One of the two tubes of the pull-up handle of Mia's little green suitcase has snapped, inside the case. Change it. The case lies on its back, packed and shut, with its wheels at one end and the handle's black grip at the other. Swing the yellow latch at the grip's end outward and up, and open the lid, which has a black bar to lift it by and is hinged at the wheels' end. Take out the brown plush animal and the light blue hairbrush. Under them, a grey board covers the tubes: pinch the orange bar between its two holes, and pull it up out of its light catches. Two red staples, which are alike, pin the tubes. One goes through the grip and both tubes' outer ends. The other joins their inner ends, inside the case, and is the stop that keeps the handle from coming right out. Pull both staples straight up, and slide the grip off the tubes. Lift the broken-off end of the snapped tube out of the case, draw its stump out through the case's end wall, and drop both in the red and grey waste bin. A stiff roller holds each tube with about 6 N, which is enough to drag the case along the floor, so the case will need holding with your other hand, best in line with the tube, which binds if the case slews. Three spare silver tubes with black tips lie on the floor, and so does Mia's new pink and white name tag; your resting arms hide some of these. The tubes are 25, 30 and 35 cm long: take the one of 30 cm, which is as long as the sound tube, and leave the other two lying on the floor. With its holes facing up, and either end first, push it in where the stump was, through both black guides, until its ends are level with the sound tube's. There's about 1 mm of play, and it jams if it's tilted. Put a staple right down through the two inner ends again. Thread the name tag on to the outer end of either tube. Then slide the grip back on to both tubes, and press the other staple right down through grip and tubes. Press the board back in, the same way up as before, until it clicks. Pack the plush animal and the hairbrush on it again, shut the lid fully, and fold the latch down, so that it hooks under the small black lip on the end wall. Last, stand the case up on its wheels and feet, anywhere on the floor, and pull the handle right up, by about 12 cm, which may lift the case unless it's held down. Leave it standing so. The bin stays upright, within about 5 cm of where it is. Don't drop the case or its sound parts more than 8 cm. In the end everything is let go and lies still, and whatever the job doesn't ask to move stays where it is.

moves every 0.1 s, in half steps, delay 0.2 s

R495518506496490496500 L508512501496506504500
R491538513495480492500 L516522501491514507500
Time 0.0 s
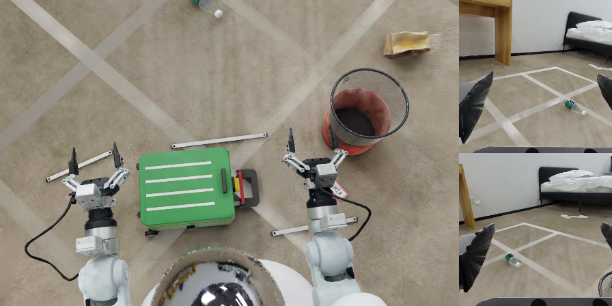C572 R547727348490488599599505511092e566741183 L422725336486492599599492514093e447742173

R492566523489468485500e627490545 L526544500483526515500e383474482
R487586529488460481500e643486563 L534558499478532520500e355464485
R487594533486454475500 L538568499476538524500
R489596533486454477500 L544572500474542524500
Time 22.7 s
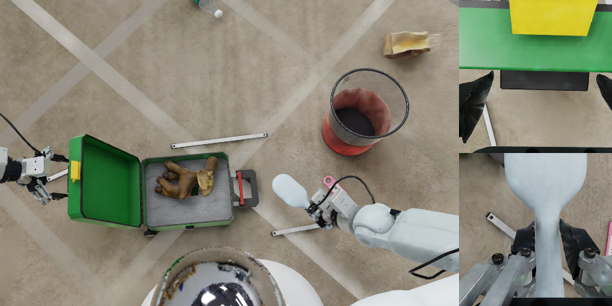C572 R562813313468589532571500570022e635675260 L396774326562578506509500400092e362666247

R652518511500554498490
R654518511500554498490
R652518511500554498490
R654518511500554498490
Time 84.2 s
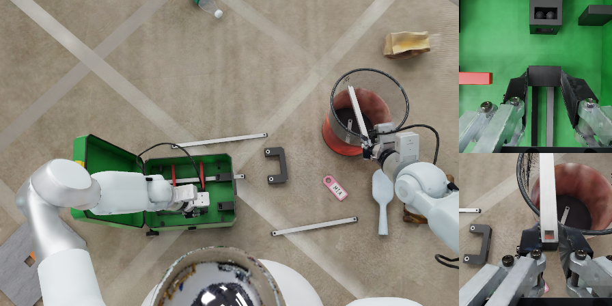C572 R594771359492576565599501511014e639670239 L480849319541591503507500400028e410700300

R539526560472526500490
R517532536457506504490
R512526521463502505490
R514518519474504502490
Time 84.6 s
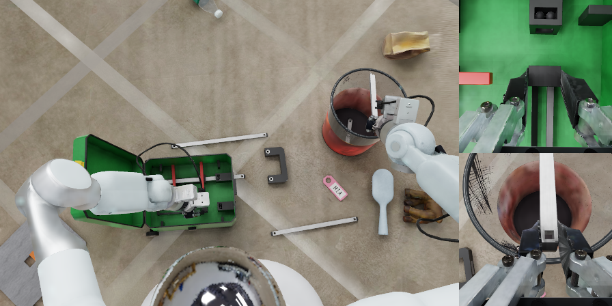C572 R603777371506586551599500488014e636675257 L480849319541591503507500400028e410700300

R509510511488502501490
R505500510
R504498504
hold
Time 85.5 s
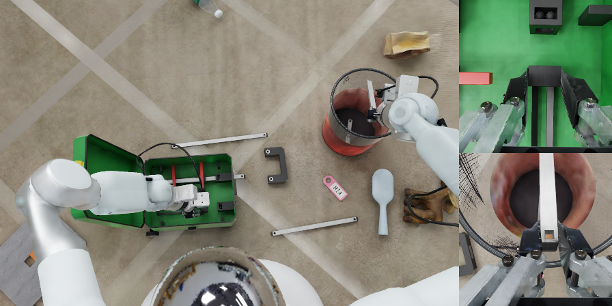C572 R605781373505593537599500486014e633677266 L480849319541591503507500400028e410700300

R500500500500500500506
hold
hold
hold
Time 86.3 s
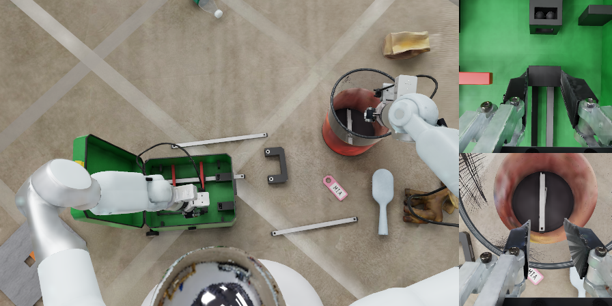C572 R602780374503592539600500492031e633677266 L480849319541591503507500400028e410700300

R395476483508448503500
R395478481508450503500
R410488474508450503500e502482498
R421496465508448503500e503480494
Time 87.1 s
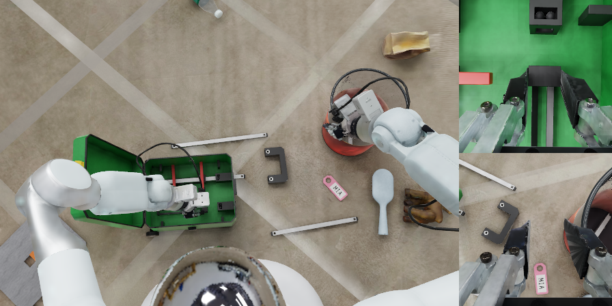C572 R568775364472588540581499559031e634674263 L480849319541591503507500400028e410700300

R504566406491452485500
R515572399493452485500
R524580390491454485500
R524582388489454485500e500494496
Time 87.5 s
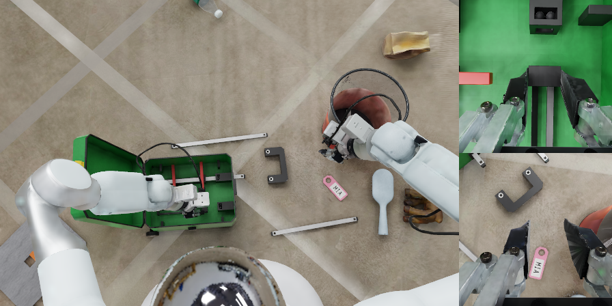C572 R566786348469591526554494584031e635673262 L480849319541591503507500400028e410700300

R522582389491452485500e500496504
R524580392491450485500
R522578389491452487500
R522580389491454485500
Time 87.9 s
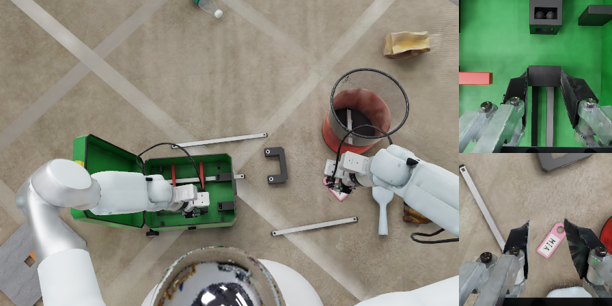C572 R572802327474596512521494598031e635673261 L480849319541591503507500400028e410700300

R516564407491464489500
R508548430493472493500
R508530457497482494500
R507522468496488496500
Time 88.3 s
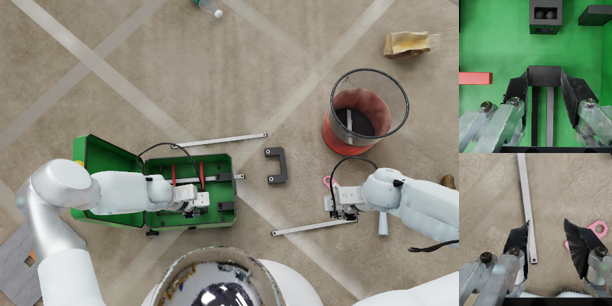C572 R576816308481598500491498600031e634674263 L480849319541591503507500400028e410700300

R501510484498494498500
R499506492
R500502496
R498502496
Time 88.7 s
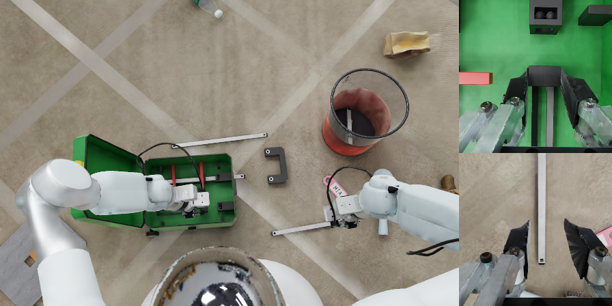C572 R577819303483599497484500599031e634675265 L480849319541591503507500400028e410700300

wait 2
R498534498
R496568498
R499602494
R500620496
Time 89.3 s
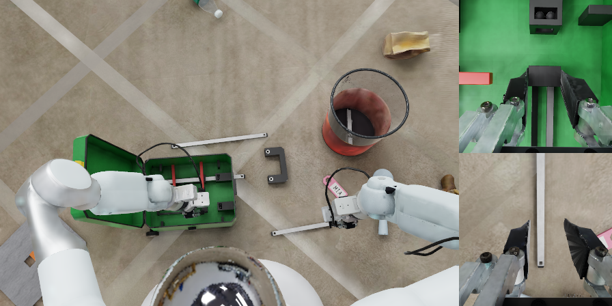C572 R576823304483598498484500599031e632677269 L480849319541591503507500400028e410700300

R502612496
R504596498
R504572500
R504554500
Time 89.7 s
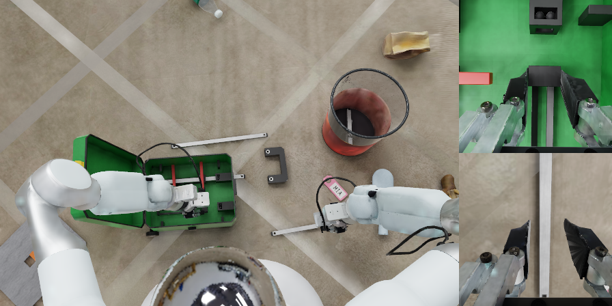C572 R575844303483598497484500599031e624688281 L480849319541591503507500400028e410700300

R504534502
R504522502
R502510502500500500469
R500504500500500500469
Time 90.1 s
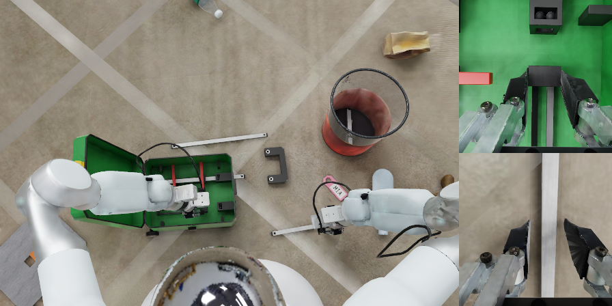C572 R575854303483599497483501599031e619695285 L480849319541591503507500400028e410700300

R500502502502500500478
R500500502502500500487
R500502502502500500487
R500502502500500500487
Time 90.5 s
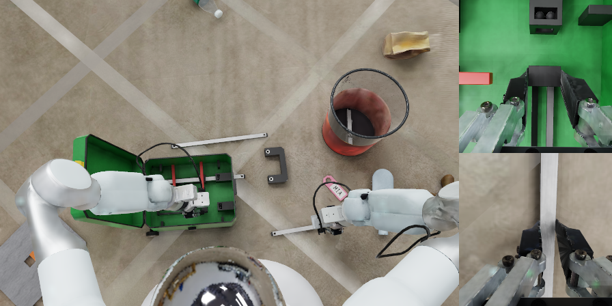C572 R575854303483599497484501599014e619696286 L480849319541591503507500400028e410700300

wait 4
R500484502
R498468504
R478440518
R459424531
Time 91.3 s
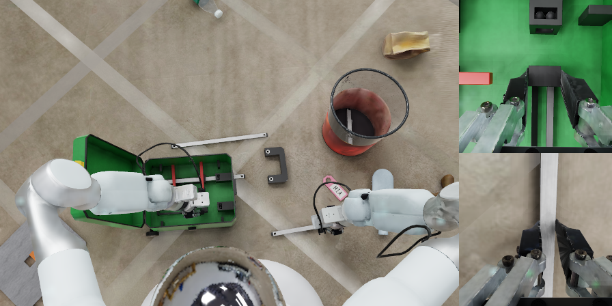C572 R576853303483599497483501599014e620695285 L480849319541591503507500400028e410700300

R434448561502504502490
R423480582502510502490
R420508585502510502490
R431522582502512500490
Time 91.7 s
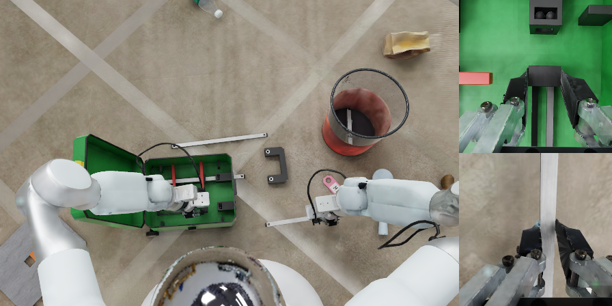C572 R567843310484599497486501599014e620690287 L480849319541591503507500400028e410700300

R446538545500508498490
R456544520
R466530501
R470512499
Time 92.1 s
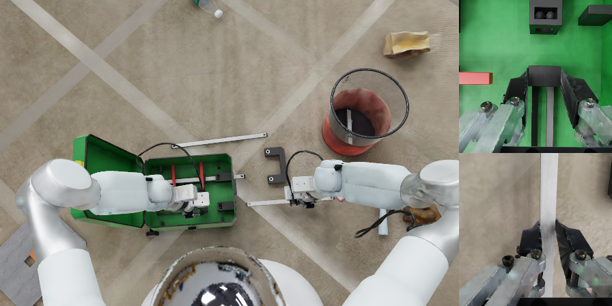C572 R554847323483599499492500600014e610697295 L480849319541591503507500400028e410700300

R482500502
R492500501
hold
hold
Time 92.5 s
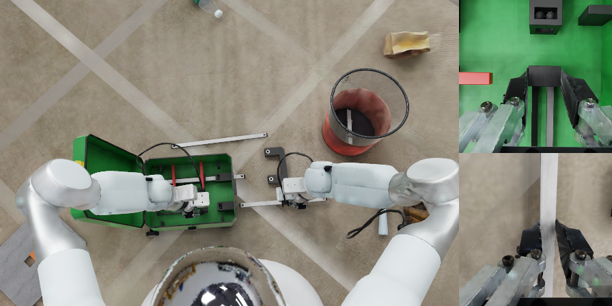C572 R549850323483599498492500600014e607700297 L480849319541591503507500400028e410700300

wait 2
R492500499
R488500501
R480500498
R478500498
R476500496
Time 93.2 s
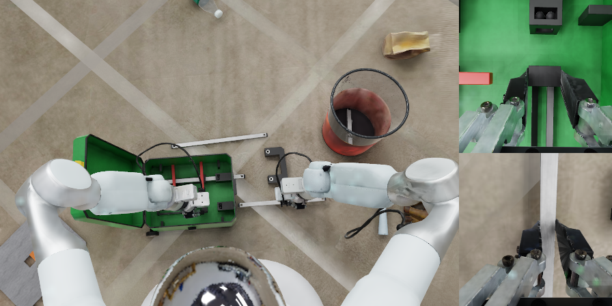C572 R548850323484599498492500600014e606701298 L480849319541591503507500400028e410700300

R476498498
R470498497
R464498497
R460496499
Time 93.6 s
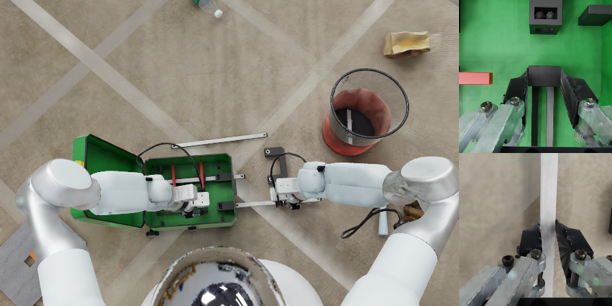C572 R544850323484599498493500600014e604702299 L480849319541591503507500400028e410700300

R462496497
R464496497
R468498497
R472498498
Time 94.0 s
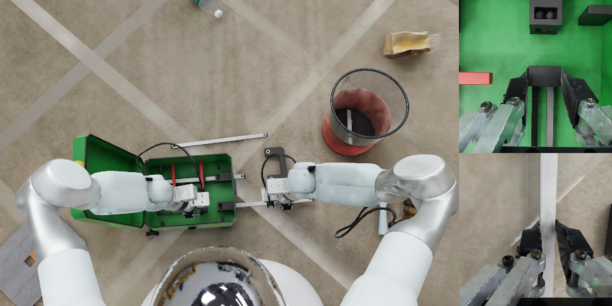C572 R537850322484599498493500600014e601703300 L480849319541591503507500400028e410700300

R474498498
R476500498e481496514
R474500498e480496516
R468498499
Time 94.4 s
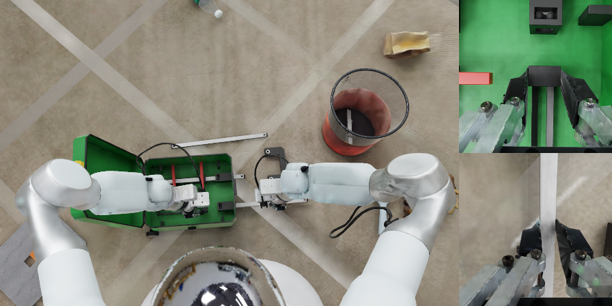C572 R533850322484599498493500600014e599704302 L480849319541591503507500400028e410700300

R458496498
R448494497499498506490 L504500498
R440494495499496506490 L506500497
R452492496499496506490 L508500497
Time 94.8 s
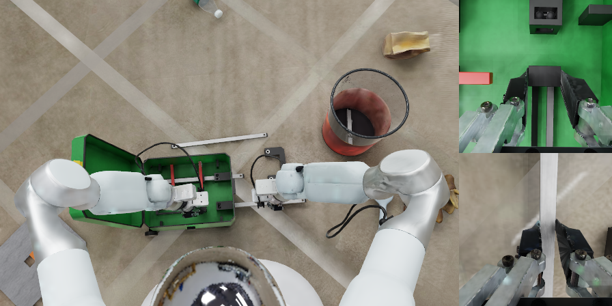C572 R531850322486599499493500600014e596704304 L479849319541591503507500400028e410700300

R472494496e487496509 L508500497
R482496494e493494507 L508500497
R482496496 L508500497
R482494496 L508500497
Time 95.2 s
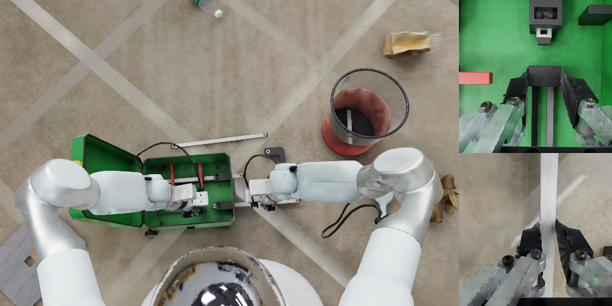C572 R526850322485599498493500600014e593705305 L479849319541591503507500400028e410700300

R484494497 L508500497
R484494497 L508500497
R484496497 L508500497
R484496497 L508500497
R484494497 L508500497
R484494497 L508500497
R484494495 L508500497
R484494497 L508500497
R484494497500500504514 L508500497
R484494497500500504512 L508500497
R484496497500498502510 L508500497
L508500497
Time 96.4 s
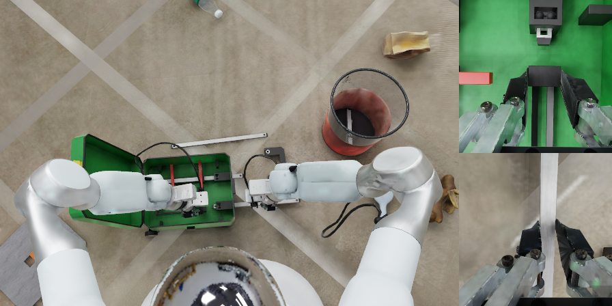C572 R525850322484599498492500600018e593705305 L479849319541591503507500400028e410700300

L508500497
L508500497
L508500497
R536502503500500502500 L508500497
